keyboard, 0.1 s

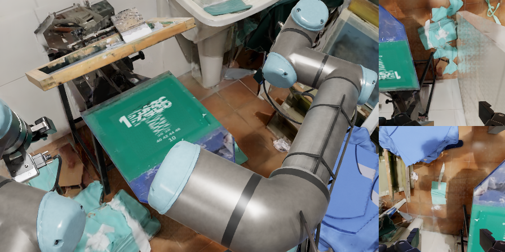R 238 785 768, -7 94 35, -78 17 -61, 88. L -351 652 428, -24 87 43, -86 1 -51, 88. Camera 1081, 0 81 59, 100 0 0

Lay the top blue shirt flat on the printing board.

R> d17 f16 k1 q1 l1
